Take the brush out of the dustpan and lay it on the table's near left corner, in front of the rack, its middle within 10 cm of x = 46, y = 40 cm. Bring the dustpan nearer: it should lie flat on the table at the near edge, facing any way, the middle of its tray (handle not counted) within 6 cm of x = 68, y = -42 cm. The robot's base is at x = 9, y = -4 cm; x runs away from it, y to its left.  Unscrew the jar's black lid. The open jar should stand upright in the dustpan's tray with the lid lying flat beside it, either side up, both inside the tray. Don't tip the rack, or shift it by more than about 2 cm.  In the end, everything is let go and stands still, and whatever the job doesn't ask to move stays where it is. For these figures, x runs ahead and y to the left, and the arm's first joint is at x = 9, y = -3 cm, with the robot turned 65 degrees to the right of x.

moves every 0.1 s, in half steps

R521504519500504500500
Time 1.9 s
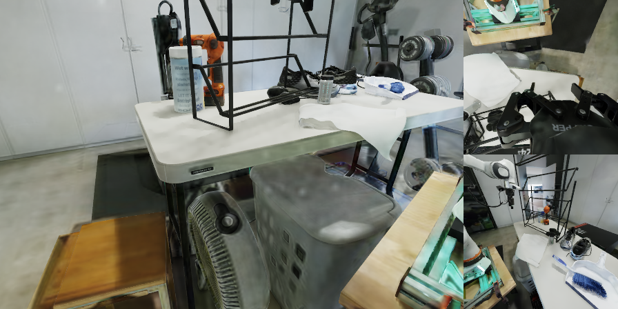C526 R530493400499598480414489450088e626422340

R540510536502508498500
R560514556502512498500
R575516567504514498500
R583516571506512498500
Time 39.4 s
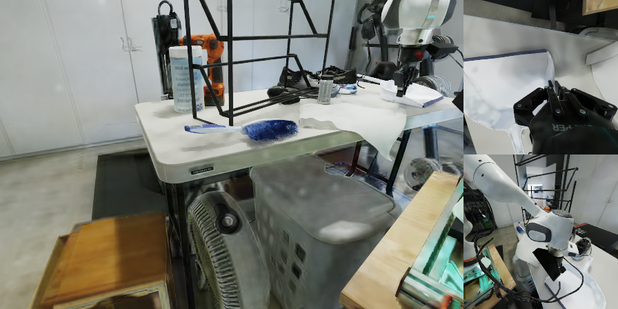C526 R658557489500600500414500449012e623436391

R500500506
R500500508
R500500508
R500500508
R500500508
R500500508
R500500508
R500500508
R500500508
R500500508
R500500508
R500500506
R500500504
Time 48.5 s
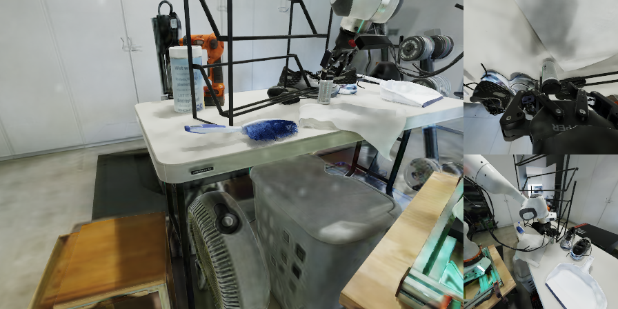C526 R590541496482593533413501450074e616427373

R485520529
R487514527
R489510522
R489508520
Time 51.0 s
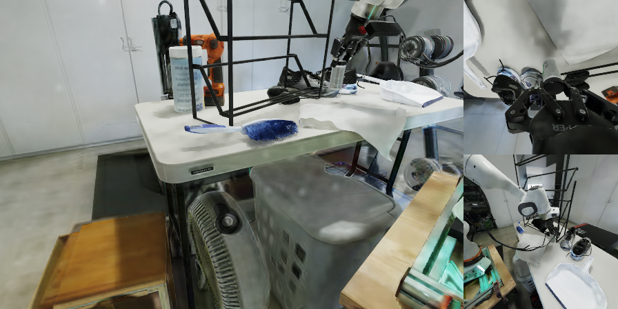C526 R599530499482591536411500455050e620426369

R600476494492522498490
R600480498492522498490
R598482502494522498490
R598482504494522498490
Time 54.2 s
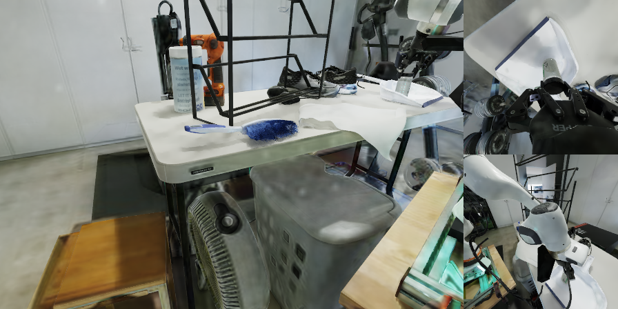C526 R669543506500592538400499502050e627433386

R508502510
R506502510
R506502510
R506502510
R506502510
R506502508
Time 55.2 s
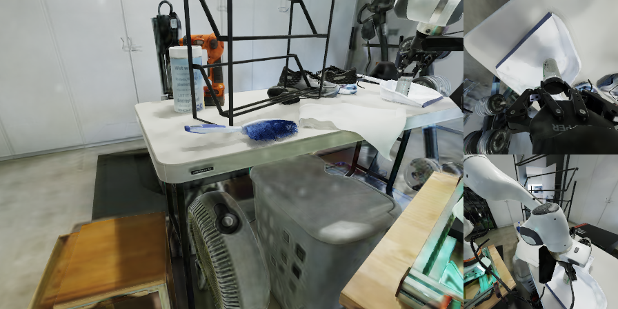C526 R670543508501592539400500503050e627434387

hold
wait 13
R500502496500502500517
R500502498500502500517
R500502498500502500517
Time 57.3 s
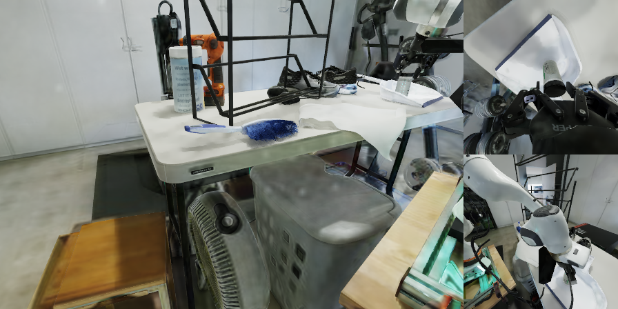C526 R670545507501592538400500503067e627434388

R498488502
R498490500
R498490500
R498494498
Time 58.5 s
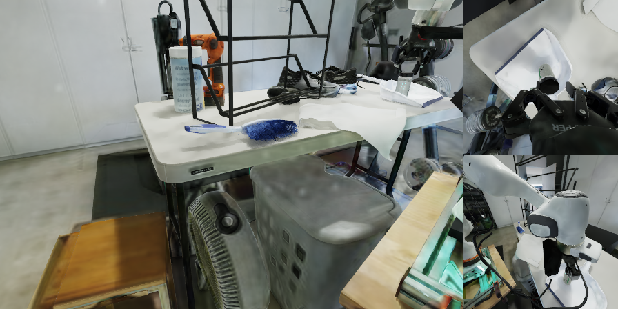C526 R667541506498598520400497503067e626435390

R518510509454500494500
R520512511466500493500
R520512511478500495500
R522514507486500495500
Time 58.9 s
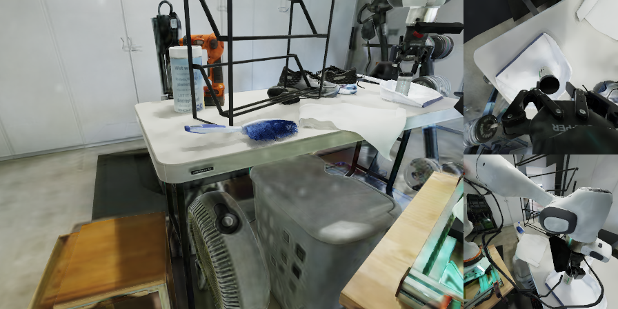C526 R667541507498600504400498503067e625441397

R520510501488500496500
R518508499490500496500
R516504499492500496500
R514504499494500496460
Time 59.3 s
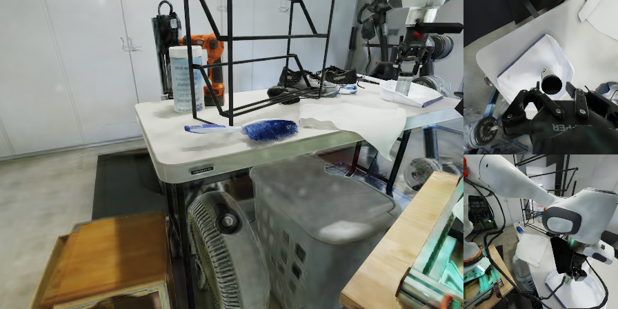C526 R669541507499600501400499503066e626442399

R508504502496500498460
R504504500498500498460
R500502500498500500460
R500502498500500500460
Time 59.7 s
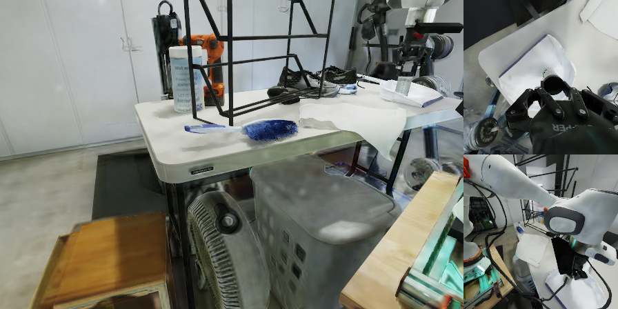C526 R670542507500600500400500503049e626444400

R500502500500500500460
R500502498500500500460
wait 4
R500504498
R500506498
R500506498
R500506498
R500506498
R500506498
R500506498
R500506498
R500506498
R500506498
R500508498
R500508498
R500508498500468500490
R500508498500436500490
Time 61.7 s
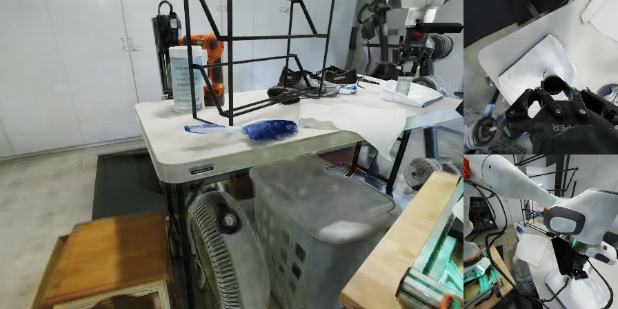C526 R670542507500600499400500501049e626444400

R500508498500392500490
R500508500500364502490
R500508500502346502490
R500508500502338502490
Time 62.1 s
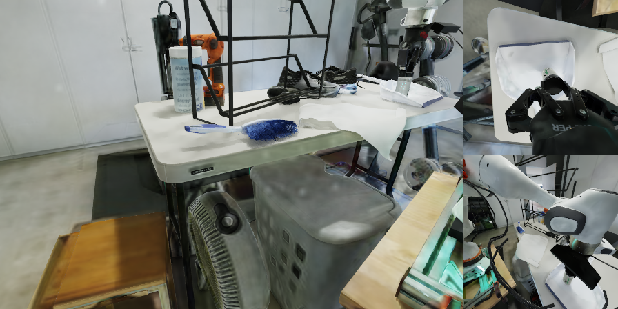C526 R670542507501600499416500446049e628443400

R502508500502334502490
R502508500502332502490
R502508500502338502490
R500508500502346502490
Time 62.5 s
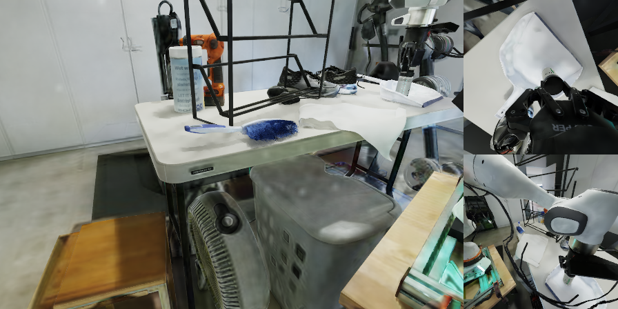C526 R670542507501600498491499400049e632443399

R498508502502368502490
R492508502502388502490
R488502502502426504490
R488494502502456504490
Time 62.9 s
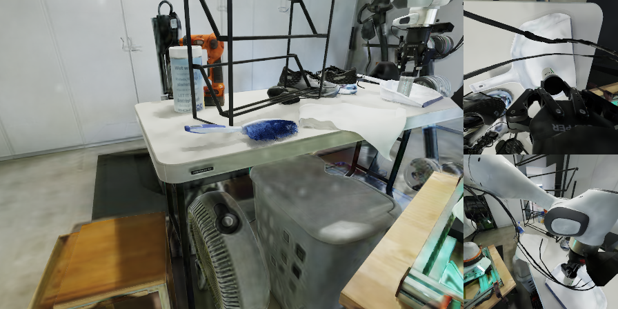C526 R672542508501600499540498408049e634442398

R486482503502476504490
R486470501502486502490
R486454501502490502490
R486440501502492504490
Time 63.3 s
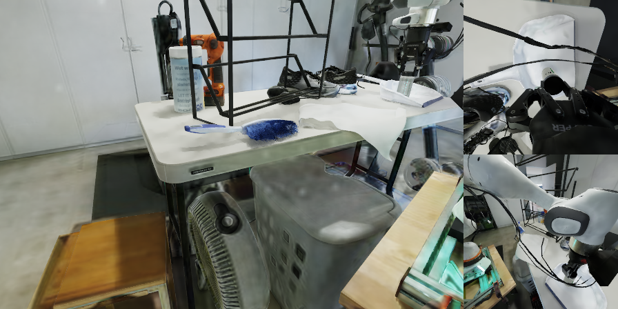C526 R671541508502600499545498411049e635442398

R486442501502494504490
R486450501502494504490
R488464500502494504490
R488472498502494504490
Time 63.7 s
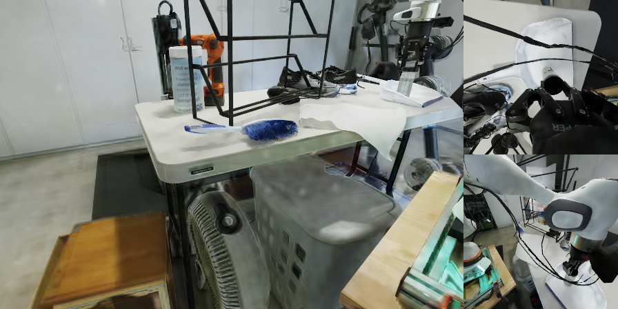C526 R671537508501600499545499411049e635441397

R488476498502494504490
R488476498502494504490
R488478498
R490482498
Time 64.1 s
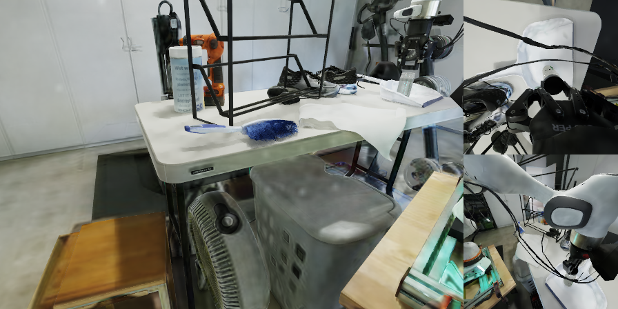C526 R670535508501600500547499412049e635441396

R494490500
R496498500
R498504500
R498506500
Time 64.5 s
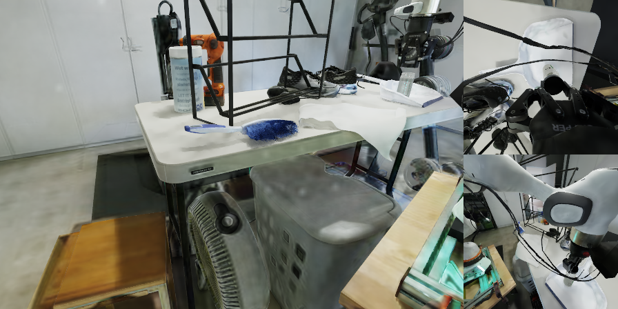C526 R670533508500600500548500412049e635440395

R498506500
R498506500
R498506500
R498504502
R498504502
R498502504
R500502504
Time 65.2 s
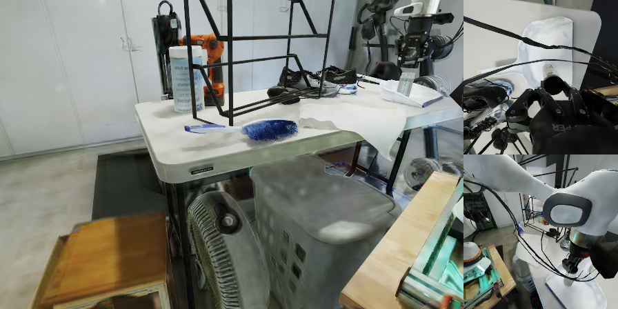C526 R670534507500600500548500412049e635440395

R500502504
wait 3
R502500504
R502500504
R519500515
R537500527
R558498542
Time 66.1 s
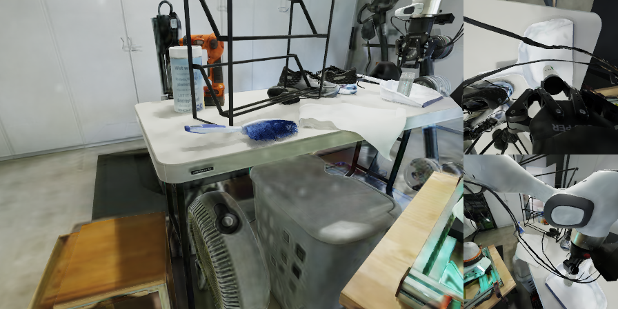C526 R671534508500600500547500412049e635441396

R572500551
R576504555
R576508557
R568526553
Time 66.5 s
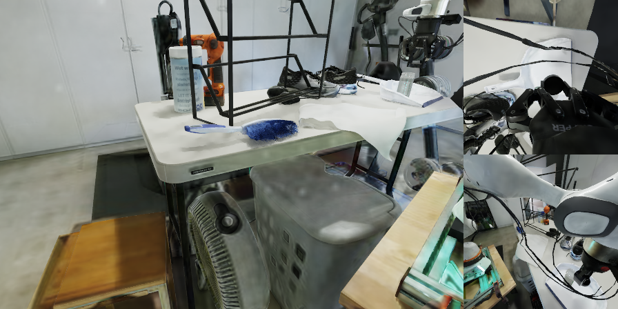C526 R682534514500600502547502412049e640447402

R560542552
R542562540
R525576531
R511582522
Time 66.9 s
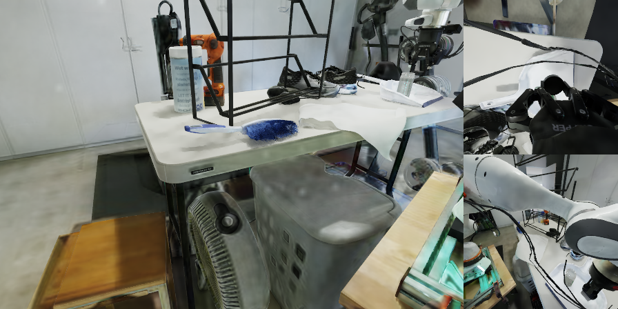C526 R690544519499600500547500412049e644457409

R503578518
R501554516
R501546514
R500538512
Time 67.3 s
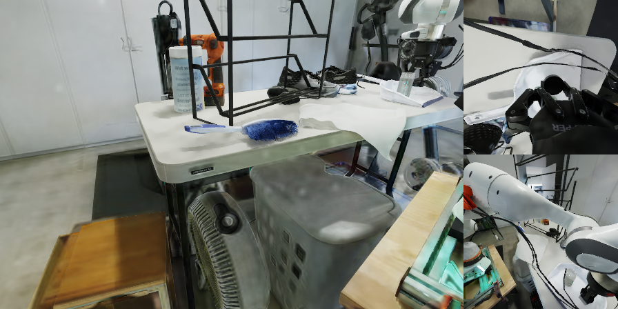C526 R690554520499600499547499412049e645461412

R500534512
R500530510
R500526508
R500522506
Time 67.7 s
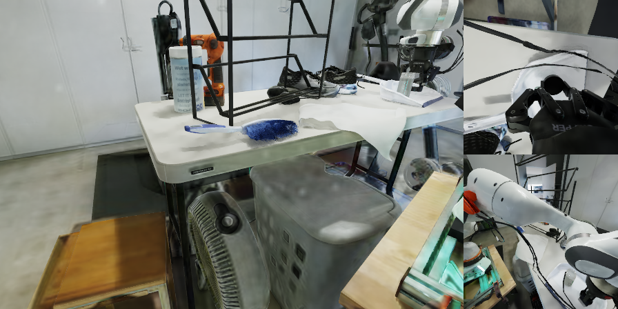C526 R690559520500600499547499412049e645463413

R498520506
R498520506
R496516506
R496514504
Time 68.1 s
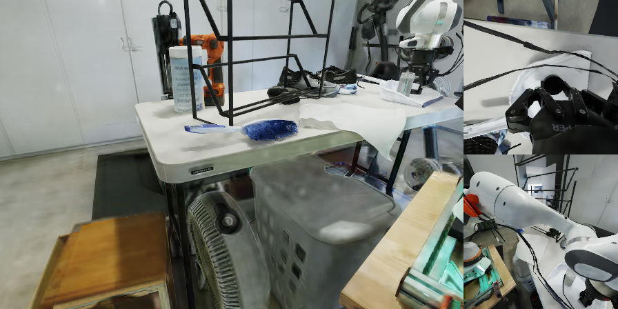C526 R690562521500600499547499412049e645464414

R496514504
R498510504
R498508504
R498504504
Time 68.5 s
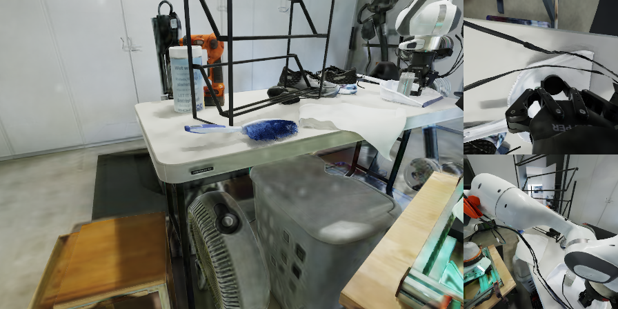C526 R690563521500600499547499412049e646465414

R496502504
R496500504
R496500504
hold
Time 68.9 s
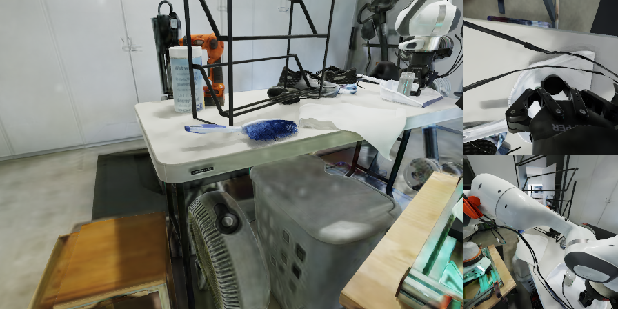C526 R690564521500600500547500412049e646465414

hold
hold
hold
R500498496
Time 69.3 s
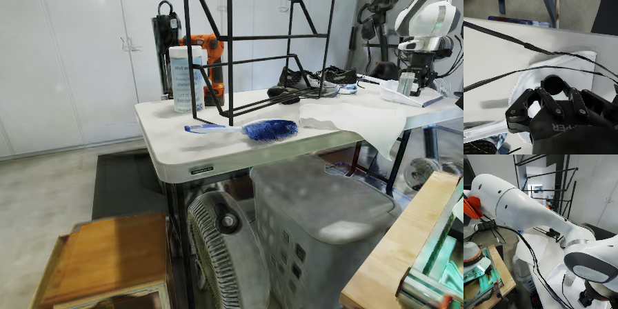C526 R690564521500600500547500412049e646465414

R500496498
R500496498
R500496498
R500496498
R500496498
R500496498
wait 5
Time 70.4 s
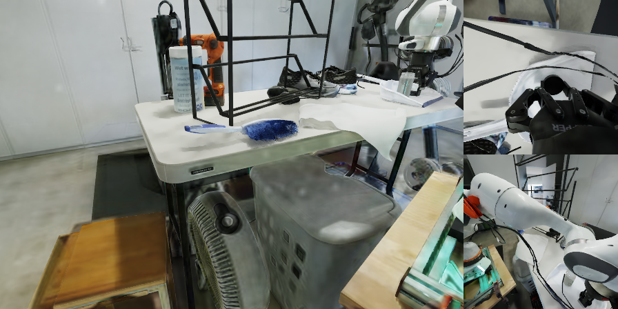C526 R690563521500600500547501412049e646465414

R500500498498500500518
R500500498500500500518
R500500498500500500518
R500500498500500500512
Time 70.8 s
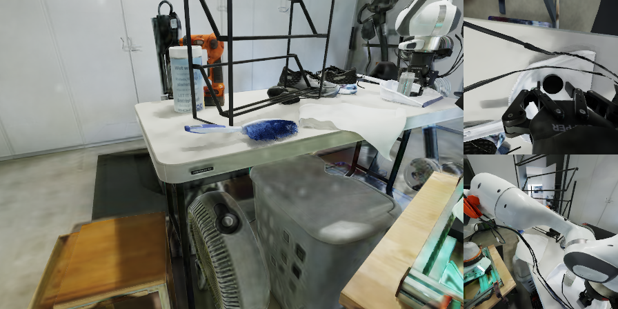C526 R690563521500600500547500412064e646465414

hold
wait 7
R500478502
R500458502
R500424500
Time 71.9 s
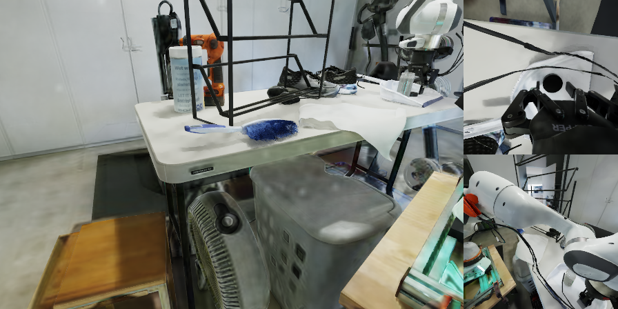C526 R690561522500600501547501412067e645463413

R500400498
R500386494
R502380494
R504380494494500498500
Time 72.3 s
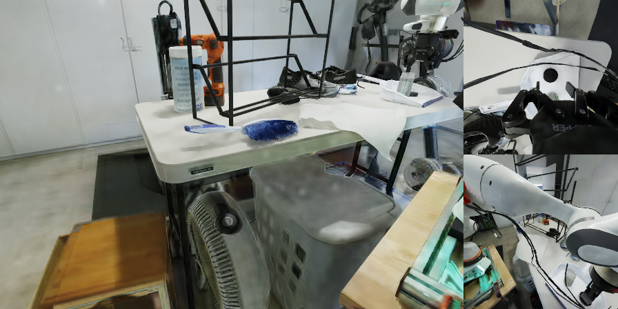C526 R689544522499600503548503412067e645458410

R504384496494500498500
R504422498494502496500
R504458500494502496500
R506490500494502496500
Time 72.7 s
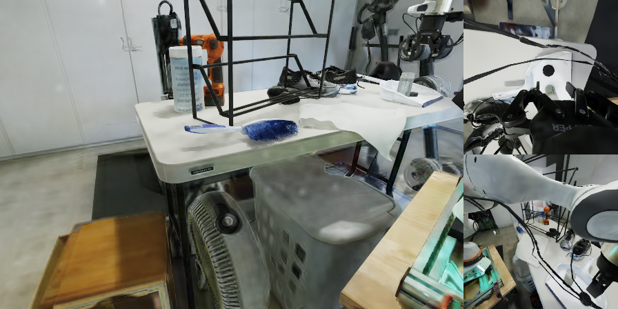C526 R689532521499600503548503413067e645455408

R506504498494502498500
R506506500494504498500
R506506500494504498500
R504504504496504498500
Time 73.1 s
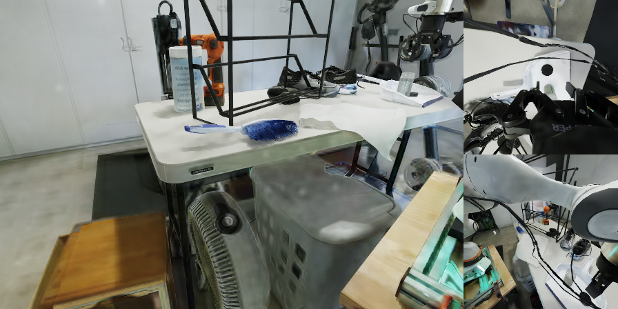C526 R689532520499600501548501412067e645456408

R504504508
R502502508
R502500506
hold
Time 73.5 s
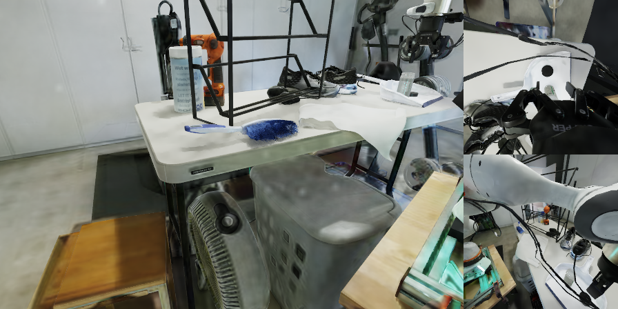C526 R690533521500600500547500412067e645458409

hold
hold
hold
hold
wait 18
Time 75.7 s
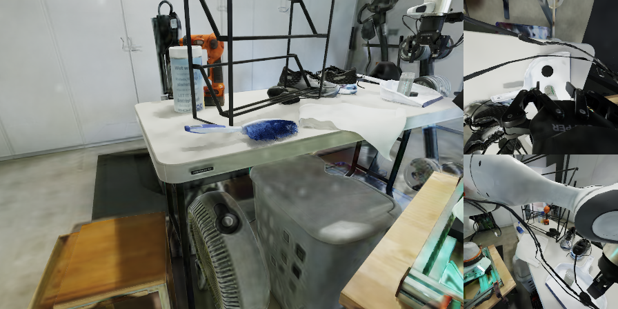C526 R690532521500600500547500412067e645458410

hold
hold
hold
hold
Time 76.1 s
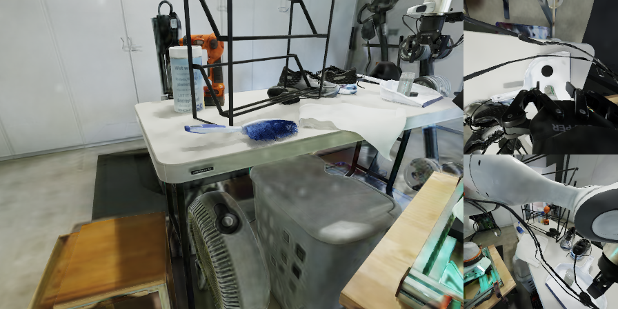C526 R690532521500600500547500412067e645458409

done
